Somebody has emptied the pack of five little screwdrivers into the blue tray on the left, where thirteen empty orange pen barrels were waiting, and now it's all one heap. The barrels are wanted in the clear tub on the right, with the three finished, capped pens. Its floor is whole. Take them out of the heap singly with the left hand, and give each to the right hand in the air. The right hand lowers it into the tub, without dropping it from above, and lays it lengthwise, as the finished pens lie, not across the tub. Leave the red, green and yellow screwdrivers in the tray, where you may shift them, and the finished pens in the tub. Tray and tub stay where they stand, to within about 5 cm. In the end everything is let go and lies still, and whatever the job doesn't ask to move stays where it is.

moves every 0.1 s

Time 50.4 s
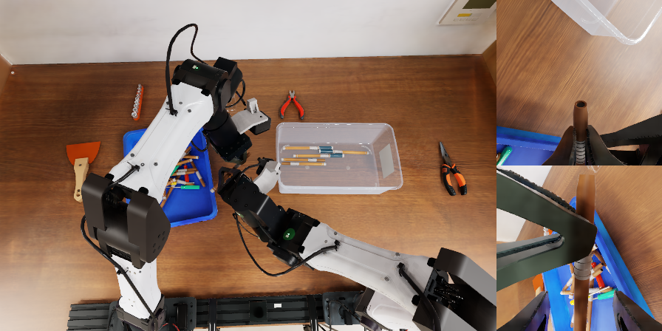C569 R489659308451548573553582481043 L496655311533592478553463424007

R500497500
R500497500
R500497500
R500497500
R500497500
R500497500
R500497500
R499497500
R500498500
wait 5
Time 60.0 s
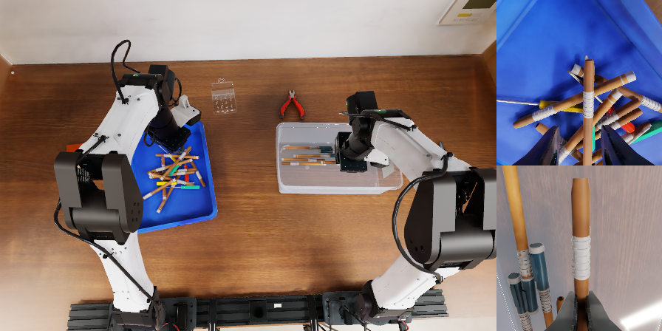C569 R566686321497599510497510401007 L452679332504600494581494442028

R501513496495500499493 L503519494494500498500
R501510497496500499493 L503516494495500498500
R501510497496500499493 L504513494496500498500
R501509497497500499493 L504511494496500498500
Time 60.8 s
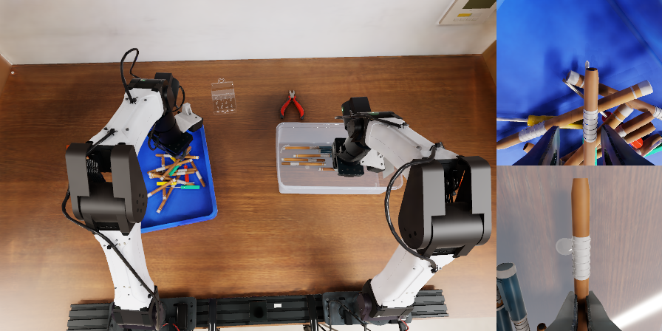C569 R566692318497600502497502400007 L452687330503599487581490443028

R501503499 L504505495497500498500
L503503495
L504503495
L504502495
L503502495
L503502496
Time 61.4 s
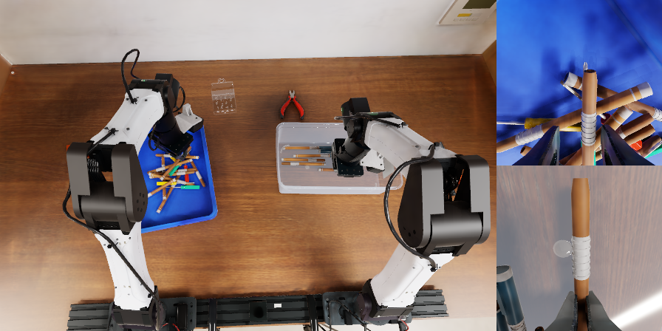C569 R566693318497600501497501400007 L452688330504599487581489443028

L502502497
L502502497
L501501498
L500501498
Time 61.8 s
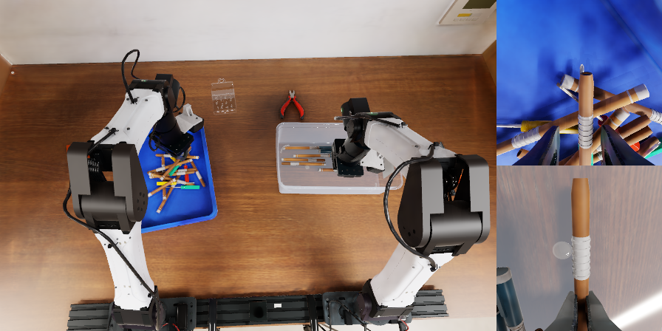C569 R566693318497600501497501400007 L452688330505599486581488443028

L500501498
L500501498
L500501498
L500501498
L500501498
L500501498
L500501498
hold
L500502498
L500503498
L500502499
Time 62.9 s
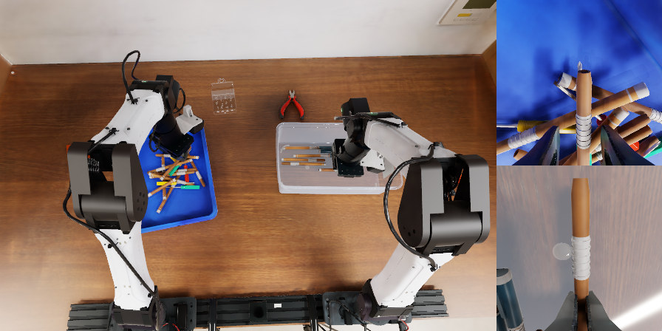C569 R566693318498600501497501400007 L452688329505599485581487443028

hold
L500501501500500500472
L500501501500500500472
L500501501500500500493
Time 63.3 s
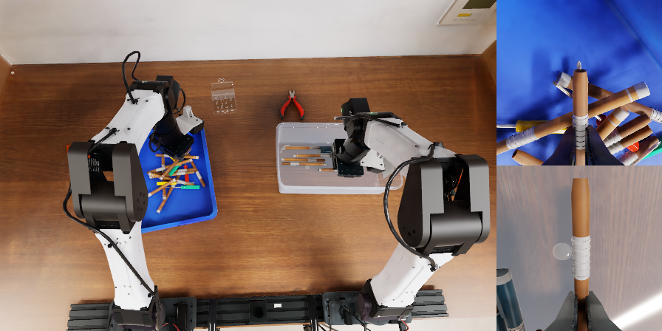C569 R566693318498600501497501400007 L452689329505599485581487443007

L500500501501500500494
L500500501501500500494
L500500500500500500494
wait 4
R499499501500500500514
R499499501500500500511
R500500501500500500508
hold
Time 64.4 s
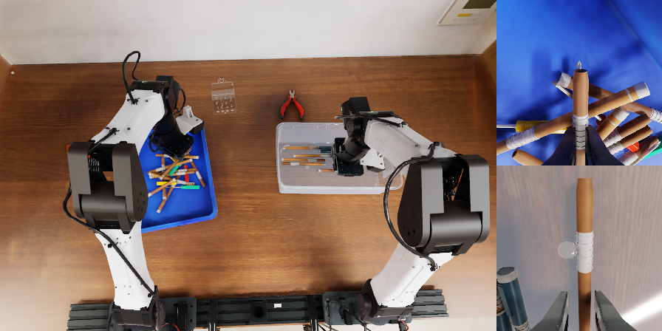C569 R566693319498600502497502400018 L452689329505599485581487443007

hold
hold
R500491503503500500500 L500495501501500500494
R500483505506500500500 L500490502503500500494
R499463510512500501500 L502479503505500500494
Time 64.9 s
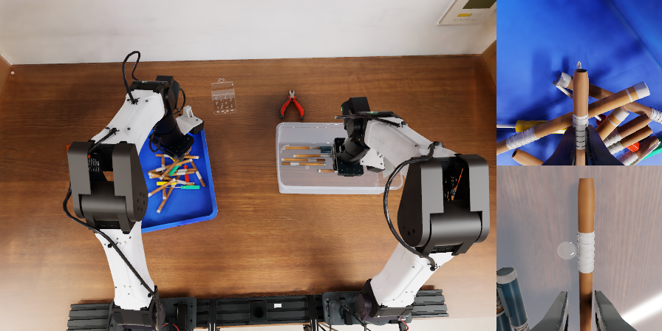C569 R566692319498600502497502400018 L452689329505599485581487443007

R499443515519500501500 L503469503508500499494
R498434514522500501500 L507462503509501498494
R498438509520500501500 L511458502509501497494
R498448503517499501500 L513458501509501497494
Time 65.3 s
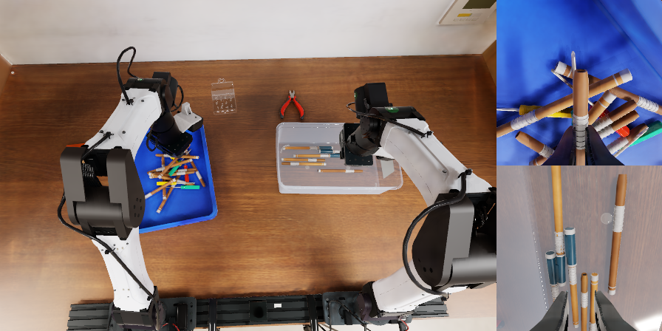C569 R566674324497597523496523403018 L453683328506599488581488443007

R499467499510499501500 L512468502507501497494
R489471494511496501500 L521468499506503495494
R479472490514493501500 L528467495505504494494
R478475488513492501500 L527467497506504494494
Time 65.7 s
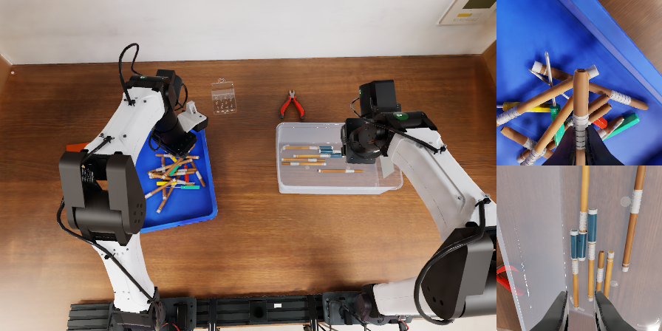C569 R563665325495593536500537407018 L458679326509599488578485440007

R473481484511490501506 L529466496506504493494
R468492480509488501506 L530467494504503493494
R464497477509487501500 L531468493504503492494
R463495476510486501505 L534467495505503492494
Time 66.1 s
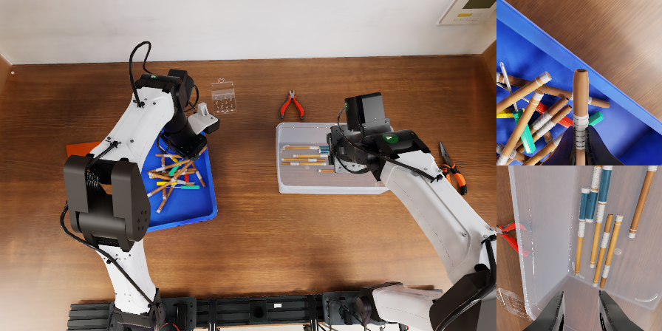C569 R553661322489589545509546412023 L465676323513598485575480437007

R464494476510486500505 L535464495505503491494
R465495476510486500500 L534464495505503491494
R465496476510487500505 L535464497506503491494
R465497476510487500505 L535462497506503490494
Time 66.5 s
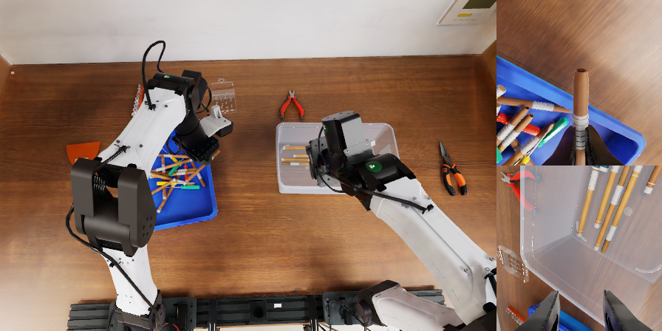C569 R540659317480583553521556420030 L474673318518596481571473434007

R466497476510487499500 L535462496506503490494
R467497477510487499500 L535462496506503490494
R467497477511487500500 L536462495505503490494
R469497477511488500500 L535462495505503490494
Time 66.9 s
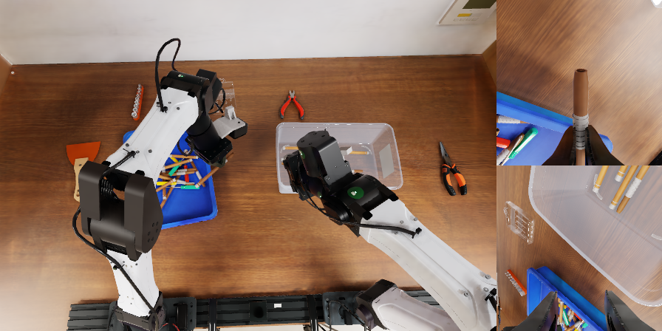C569 R524657311469575559533567433032 L484668314524594477565467431007

R469498476510488499508 L533463496505502490494
R468498477511487499508 L530465496505502491494
R469498479511488499500 L528467497505502491494
R470499478511487498505 L523470498506501492494
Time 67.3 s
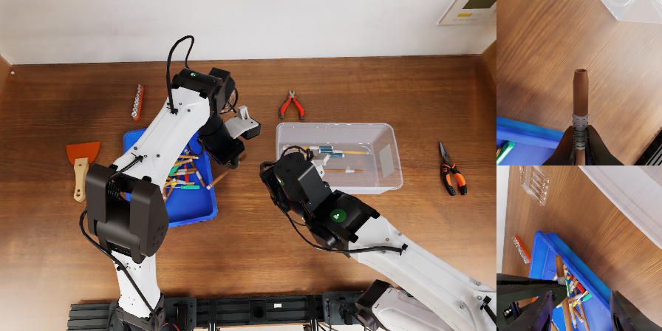C569 R510655306459567562540574447040 L492664312529592475560462430007

R469499479512487498505 L518472499505500493494
R472500480511487498500 L514473500505500494494
R474506487510489498500 L512474502506500495494
R476512493509492497500 L510475503506500496494
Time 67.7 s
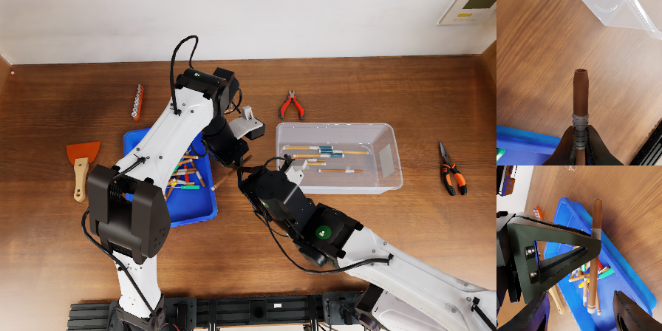C569 R498652303449556565543582462043 L494663311531592474559460430007

R482516495507493496500 L508476503506499496494
R489518499505496496500 L507477503506499496494
R494516504504498498500 L507478503506499496494
R495516504503499498500 L507478503506499496494
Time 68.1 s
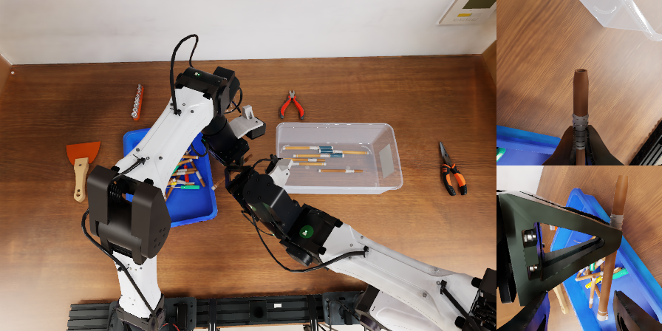C569 R492653305446551567542585468043 L494662311530592475559461429007

R497516503502499498500 L507479502506500496494
R497518502502498497500 L509481499504500495494
R498519500501498496500 L511484495501500495494
R499520500500498496500 L513487492499500494494
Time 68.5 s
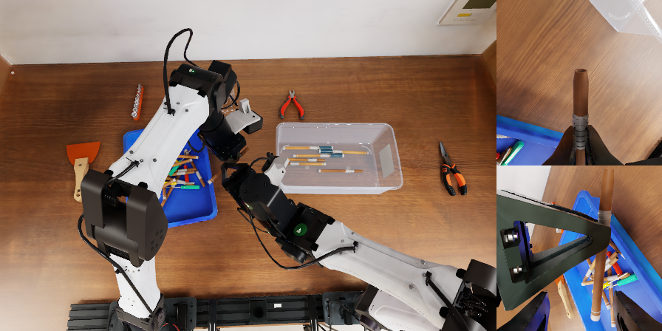C569 R489655307446549568540586470043 L493659314530593481560466428007

R499519501500498497500 L515488490498501493494
R500512502 L507495496499501497494
R501508501502499499500 L498503501
R503507500 L495507502
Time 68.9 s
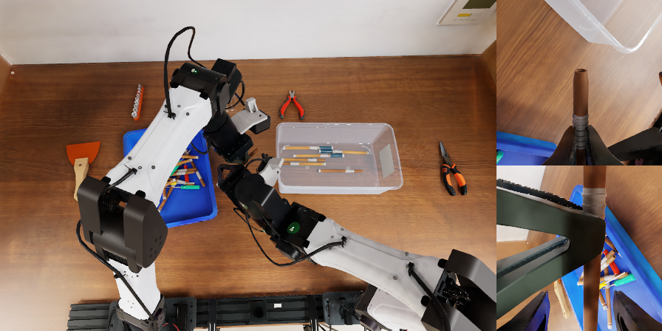C569 R487657308445549568540586470043 L498655311536591480557461427007

R504506499 L494508502499500503494
R505506499501499497500 L494508502499500503494
R505506499501499497500 L495508502499500503494
R505506499 L495508502
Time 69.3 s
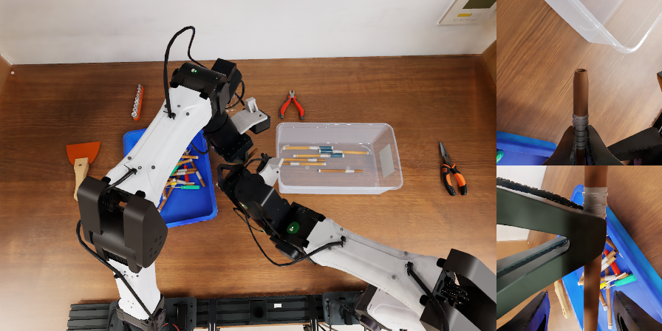C569 R487657308445549568541587471043 L498655311536591480557461427007

R505506499 L495508502
R504505499 L496507503
R503502500 L497506502
L498504502
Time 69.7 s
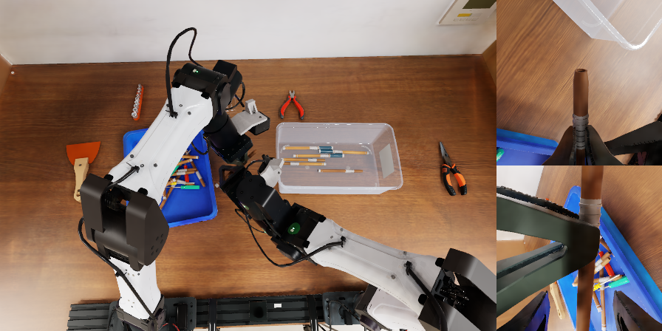C569 R488659308445550568543586471043 L497657311534591479557462428007

L499502501
hold
hold
hold
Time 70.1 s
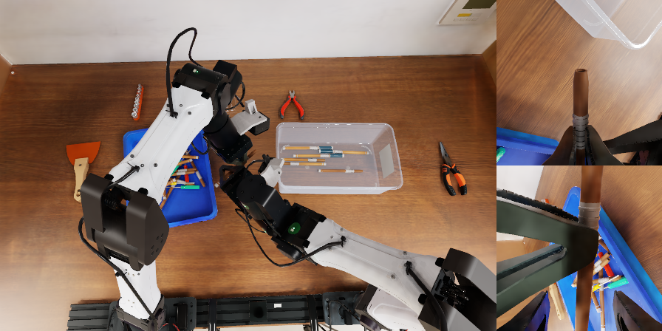C569 R489659308446550568543586472043 L497657311534592479558462428007

R500499499500500501460
R500499499500500501460
R500499500500500501481
R499498500501500500493
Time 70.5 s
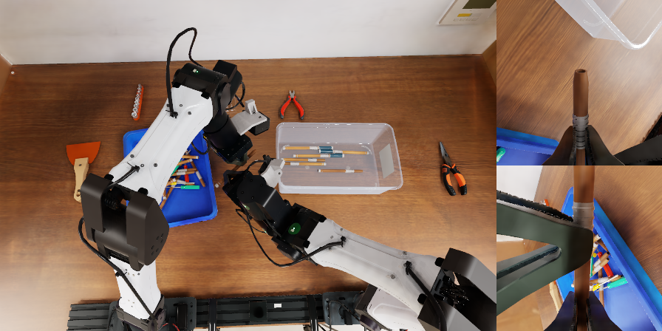C569 R489659307446550568542586471007 L497657311534592479557462428007

R499498500501500500493
R499498500501500500493
R499498500 L500500499500500500518
R499498500 L500501499500500500518
R499498500 L500501499500500500513
hold
